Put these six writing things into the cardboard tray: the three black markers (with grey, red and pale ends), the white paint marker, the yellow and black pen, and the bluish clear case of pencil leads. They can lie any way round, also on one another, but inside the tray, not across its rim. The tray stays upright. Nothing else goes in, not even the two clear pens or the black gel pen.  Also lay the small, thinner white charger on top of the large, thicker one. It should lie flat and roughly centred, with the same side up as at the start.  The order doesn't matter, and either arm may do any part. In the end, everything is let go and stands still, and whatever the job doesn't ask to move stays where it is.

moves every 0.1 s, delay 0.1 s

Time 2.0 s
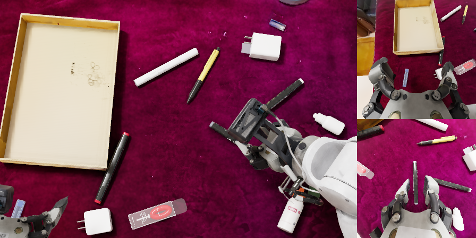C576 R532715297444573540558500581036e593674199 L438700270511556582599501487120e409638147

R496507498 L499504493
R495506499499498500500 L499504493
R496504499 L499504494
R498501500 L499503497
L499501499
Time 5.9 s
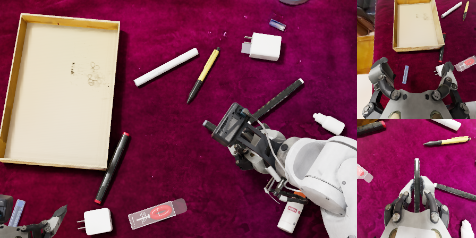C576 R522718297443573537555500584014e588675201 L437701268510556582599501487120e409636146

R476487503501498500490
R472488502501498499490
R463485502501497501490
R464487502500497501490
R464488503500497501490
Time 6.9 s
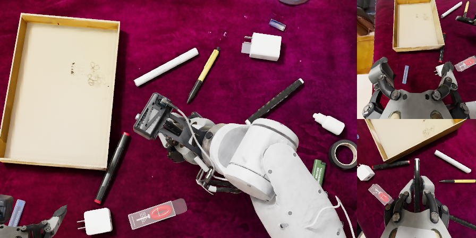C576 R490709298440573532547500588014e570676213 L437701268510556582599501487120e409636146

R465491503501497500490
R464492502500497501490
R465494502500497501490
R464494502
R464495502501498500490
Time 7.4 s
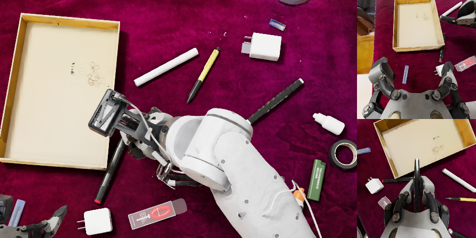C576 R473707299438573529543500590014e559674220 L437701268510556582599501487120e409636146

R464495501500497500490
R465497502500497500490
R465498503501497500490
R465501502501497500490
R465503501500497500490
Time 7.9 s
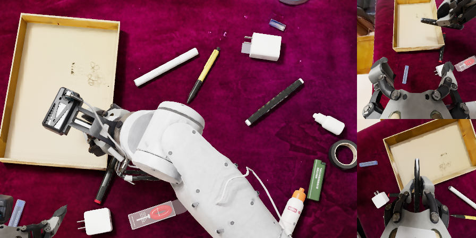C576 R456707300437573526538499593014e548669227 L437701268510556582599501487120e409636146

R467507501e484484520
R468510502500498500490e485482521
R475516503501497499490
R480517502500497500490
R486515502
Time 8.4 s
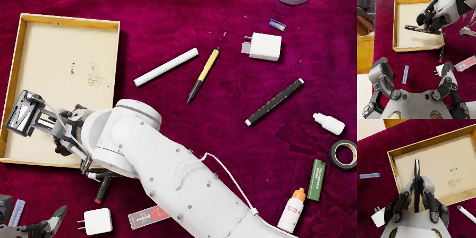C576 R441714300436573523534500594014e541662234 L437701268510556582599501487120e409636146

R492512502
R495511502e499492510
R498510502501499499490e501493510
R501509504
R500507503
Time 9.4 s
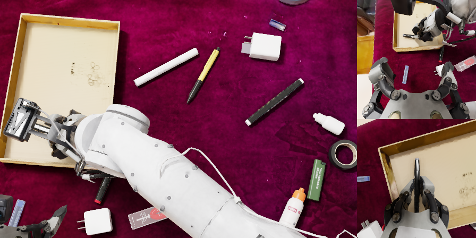C576 R438723299436573522532501595014e537657238 L437701268510556582599501487120e409636146

R501499504
R501499503
R501499503
R501499503
R501499502
hold
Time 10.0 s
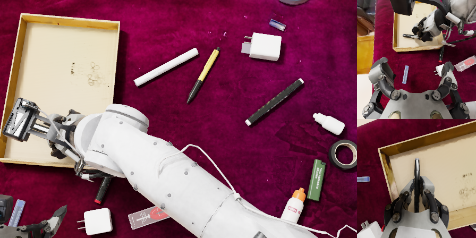C576 R438723300436574522532499595014e537656239 L437701268510556582599501487120e409636146

hold
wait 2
R499500500500500500522 L500500500500500499460
R500500500500500500522 L500500500500500499460
R500500500500500500518 L499500500500500500460
L500500500500500500460
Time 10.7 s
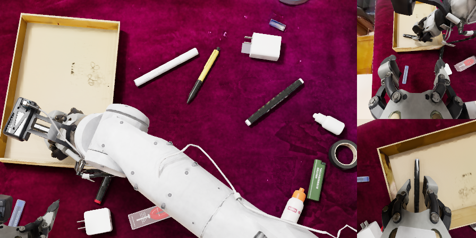C576 R438723300436573522532499595034e537656239 L437701268511556582599500487078e409636146

L500500500500500500460
L500500500500500500471
L500500500500500500487
hold
hold
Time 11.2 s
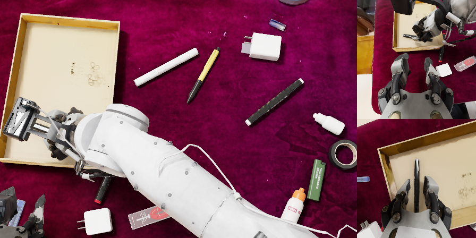C576 R438723300436574522532499595034e539657239 L437701268511556582599500487037e409636146

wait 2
R504489498
R509477496
R517474493
R525478490
R521487491
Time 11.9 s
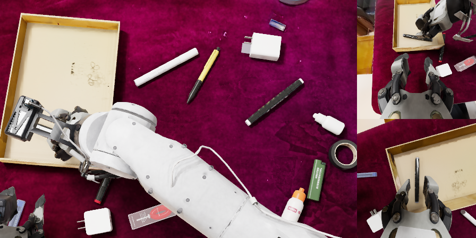C576 R445714298437574522532499595034e546662237 L437701268511556582599500487037e409636146

R521489490
R527489488e532513494
R520494492e524508497
R521496491
R526493487
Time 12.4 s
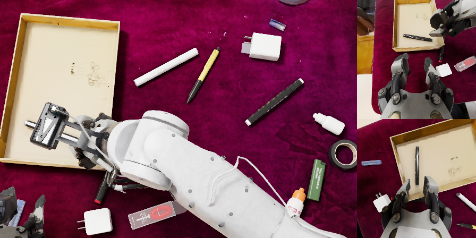C576 R455710293436573522532499595034e560668233 L437701268511556582599500487037e409636146

R534494486
R533493487
R533495486
R534495486
R534497486
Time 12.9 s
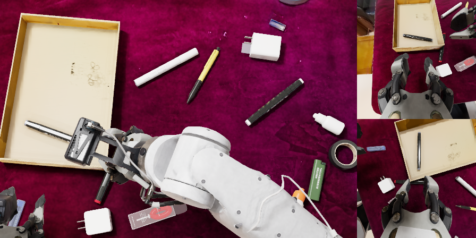C576 R472707286436574522532499595034e574671227 L437701268511556582599500487037e409636146

R534497487
R534497486 L511504503498504501500
R534497486 L522508507496507502500
R534497486e528500479 L530509511496511503500
R534498486e528498478 L533509513495514504500
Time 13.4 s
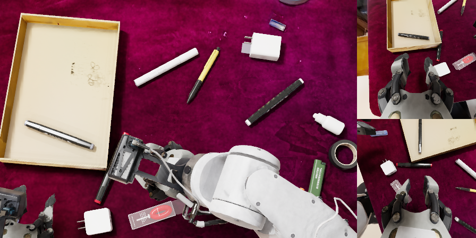C576 R488705280436574523532499595034e589671219 L444704269516561578598503478037e407640151

R534498486 L535510513495515505500
R534497486 L535509514495515505500
R534497486 L534511513495514505500
R533497486 L533511514496514506500
R531498487 L529516512497512505500
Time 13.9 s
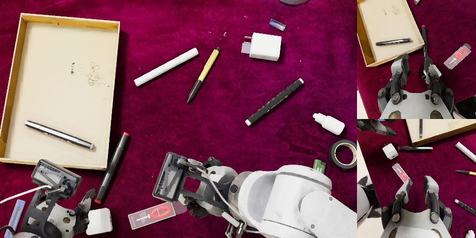C576 R505704272436573522532499595034e603668209 L460711274527571565589508454037e404650164

R527498489 L523517510499508503500
R522498490 L517517507499505502500
R512499494 L510509504499503501500
R510499495 L504502502
R511498495 L502500501
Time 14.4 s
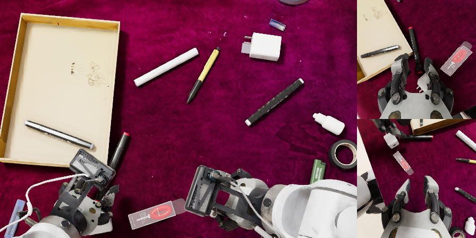C576 R514703269436573522532499595034e613662203 L467717276530573562584511447037e406656172

R512499495
R509499495
R508499495
R507499496
R507499496
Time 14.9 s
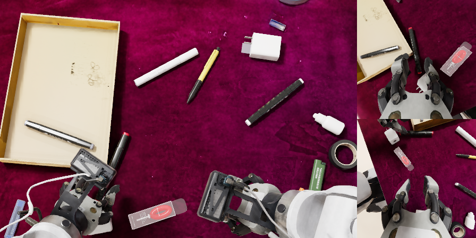C576 R518703267436574523533499595035e617659201 L467717276530573562584511447037e406656172

R507499496
R506499497
R503500498
hold
hold
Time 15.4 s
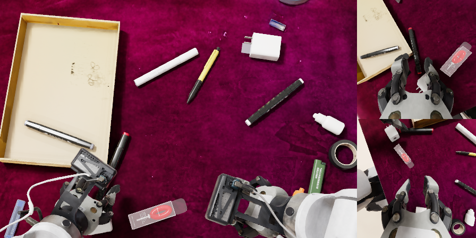C576 R521702266436574523533499595035e619657200 L468717276530573562584511447037e406656172

hold
L500503500
L500506500
L500507500
L500507500
L500507500
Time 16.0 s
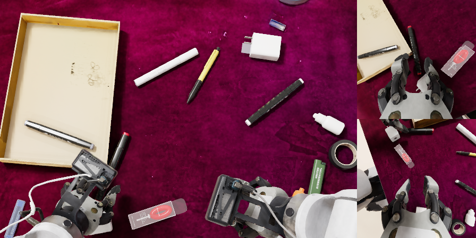C576 R521702265436574522532499595035e619657200 L467720276530573562584511447037e407657173

L500507500
L500507500
L500505500
L501504500
L501503500
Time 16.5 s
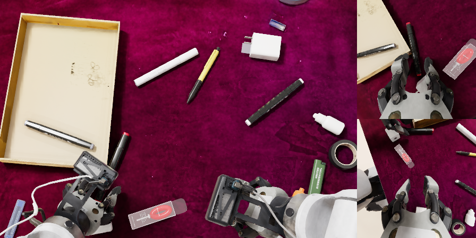C576 R521702265436574522532499595035e619657200 L467723276530573562584511447037e407657173

L500503500
L500503500
L500504500
L500504500
L500504500
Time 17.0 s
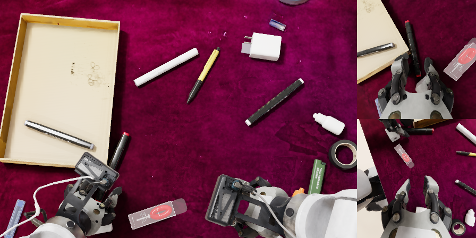C576 R521702265436574522532499595035e619657200 L467724276530573562584511447037e408657173

L500503500
L500503500
L500504500
L500500500
L500500500
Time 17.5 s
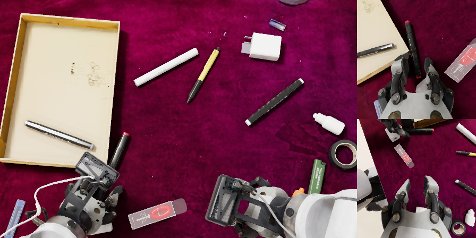C576 R521702265436574522532499595035e619657200 L468725277530572562584511447036e408658173

hold
hold
hold
hold
L500500500501500500464
L500500500501500500464
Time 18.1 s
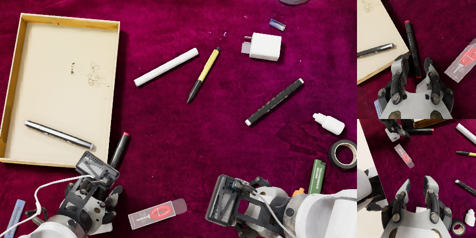C576 R521702265436574522532499595035e619657200 L468725277530572562584511447024e408658173

L500501499500500500477
L499501499500500500487
L499501499500500500487
L499501499500500500487
L499489500499499500490
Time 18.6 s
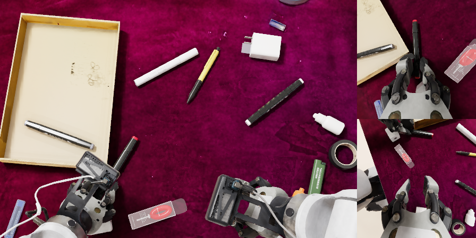C576 R521702265436574522532499595035e619657200 L468725277530572563584511447014e408658173

L499478501499498499490
L497462509501497498490
L495455514501496499490
L491458524501496499490
L490464533502496498490
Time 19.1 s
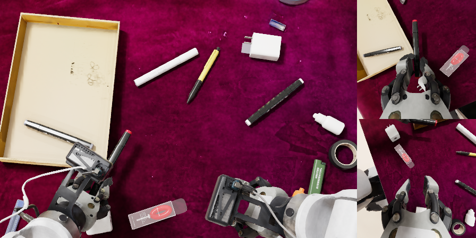C576 R521702265436574522532499595035e619657200 L466711280528574561587507451014e407658175

L486477537502496498490
L488485537502496498490
L486495536501495499490
L487498536501496498490
L487503535501496498490
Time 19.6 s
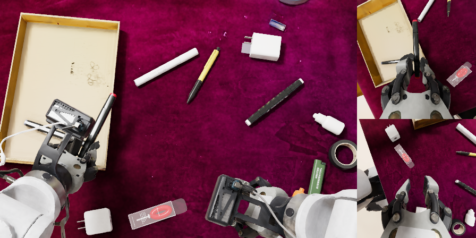C576 R521702265436574522532499595035e619657200 L460706296526573563590505457014e409662185

L487504535501495498490
L489508533501496498490
L489511532501496498490
L491515526500496498490
L494515520500497498490
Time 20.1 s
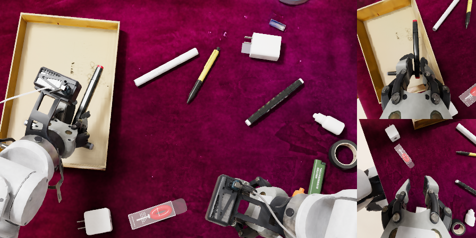C576 R521702265436574522532499595035e619657200 L454713310523573564593502464014e412665195

L497513515501498499490
L499511510
L501510506501499499490
L501509505
L501506505
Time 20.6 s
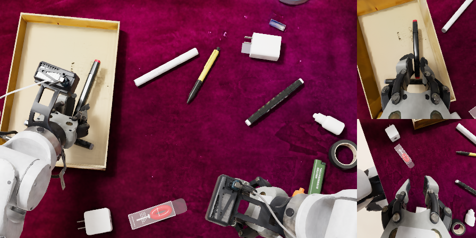C576 R521702265436574522532499595035e619657200 L453720314522573565594500467014e415667198

L501504504
L501504504501499500490
L501504504
L501504505
L500501505
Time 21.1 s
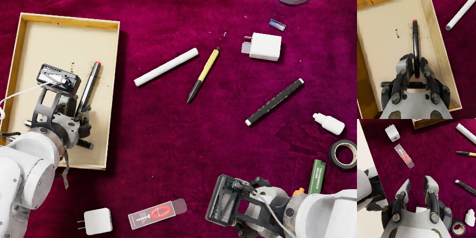C576 R521702265436574522532499595035e619657200 L453724315522573565595500468014e416667199

L501499503
L501499502
L501499502
L501499502
L501499502
L501499501
L502499501
L502499501
L501499501
hold
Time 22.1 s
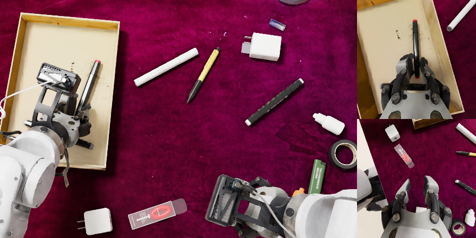C576 R521702265436574522532499595035e619657200 L453724315522572565595500468014e416667199

hold
L501499501500500500522
L501499501500500500522
L500499501500500500518
hold
hold
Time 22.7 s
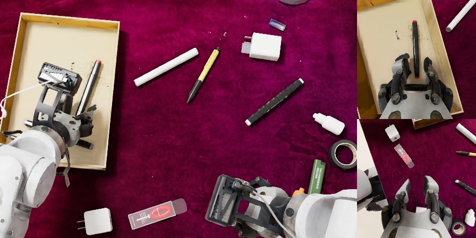C576 R521702265436574522532499595035e619657200 L454724315522572565595500468034e417667200

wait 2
L502488501499500500500
L505476501498501500500
L516468507498502501500
L525470511497502502500
L535478512497503501500
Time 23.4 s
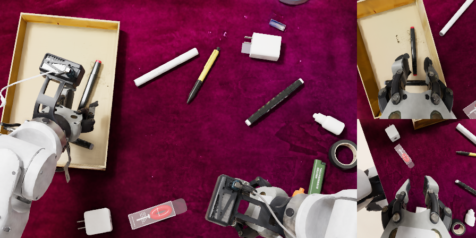C576 R521702265436574522532499595035e619657200 L459715316521577561594500466034e418667204

L537485512496503501500
L536493511495503501500
L536496512496503501500
L535500511496503502500
L535501511495503502500
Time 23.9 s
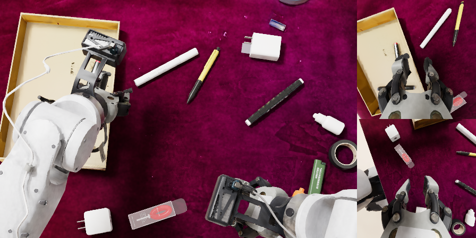C576 R521702265436574522532499595035e619657200 L476711321522582553592500462034e427668217

L535502511495503502500
L535503511496503502500
L535504510496503502500
L534505510495503502500
L534505511495503502500
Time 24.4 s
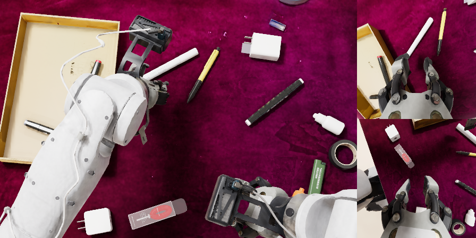C576 R521702265436574522532499595035e619657200 L493713325521587545590500457034e439665230

L534506511495502502500
L531506509496502503500
L526506508496502502500
L521505507497502502500
L516506505
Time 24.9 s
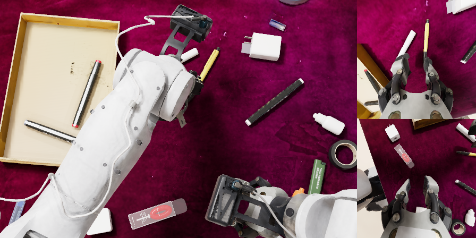C576 R521702265436574522532499595035e619657200 L507717329520591537589500454034e451660239

L513507504
L509507502499501501500
L508505502e504493508
L507504502
L505504503
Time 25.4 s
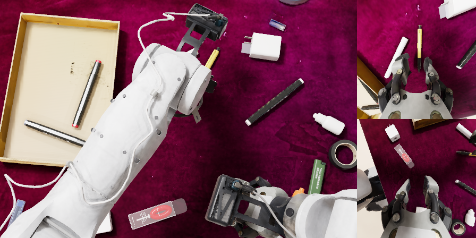C576 R521702265436574522532499595035e619657200 L512719330519591536588500453034e456656243

L506505502499500500500
L507504502
L505502501
L502500500
hold
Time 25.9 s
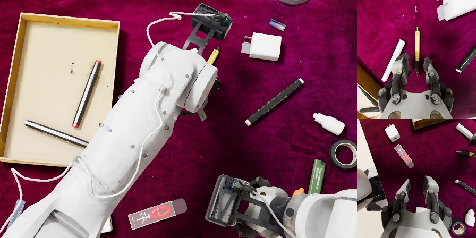C576 R521702265436574522532499595035e619657200 L514721331519592535588500453034e458655244

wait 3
L501503500
L501507500
L501508500500501501500
L501508500
L501507501
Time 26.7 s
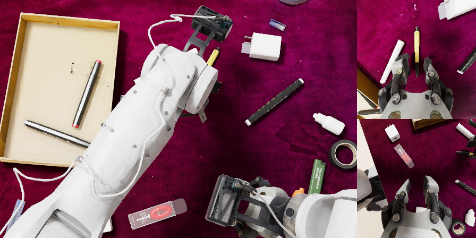C576 R521702265436574522532499595035e619657200 L514724331519592536588500452034e459654244

L501508500
L501507501
L501505500
L500504500
L500504500e497497504
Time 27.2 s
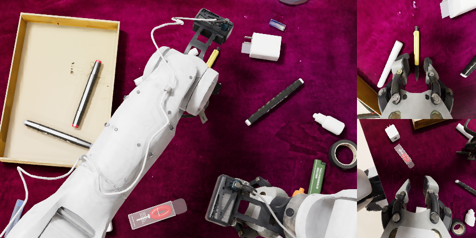C576 R521702265436574522532499595035e619657200 L515726332519591536588500452035e460654245

L500500500
L500500500500500500500
hold
hold
hold
